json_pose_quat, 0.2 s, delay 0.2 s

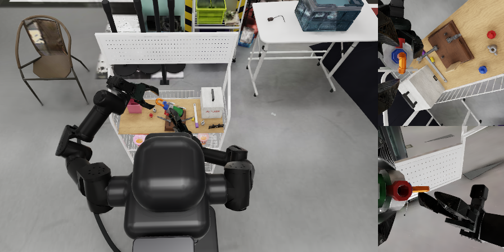R 503 25 251, 59 44 68, -58 -35 73, 60. L 514 86 304, 19 -59 -79, 81 -35 46, 51. Camera -196 -49 1268, 50 -3 -87, -3 -100 2
{"right": {"position": [0.503, 0.025, 0.251], "rotation": [0.436, 0.167, 0.364, 0.806], "gripper": 0.060}, "left": {"position": [0.514, 0.086, 0.304], "rotation": [0.320, 0.820, 0.471, -0.067], "gripper": 0.051}}

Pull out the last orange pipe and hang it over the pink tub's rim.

{"right": {"rotation": [0.437, 0.168, 0.364, 0.806], "gripper": 0.019}, "left": {"position": [0.516, 0.079, 0.293], "rotation": [0.318, 0.820, 0.471, -0.066], "gripper": 0.052}}
